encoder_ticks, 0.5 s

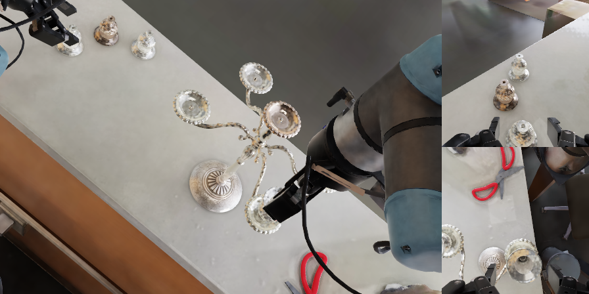R joints 93 -115 117 -91 -90 -52, 302 -274 271, 0 0 -100, -82 57 0, 68. L joints 60 -54 109 -182 -117 -149, 612 88 62, 24 -66 -71, -94 -34 0, 62. Camera 0 -1 847, 50 -25 -83, 15 -92 36
3105,734,3376,1009,1023,1457,68,2734,1429,3289,-22,715,353,62

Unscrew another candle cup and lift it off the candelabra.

3105,734,3376,1009,1023,1457,68,2738,1395,3293,10,712,358,62
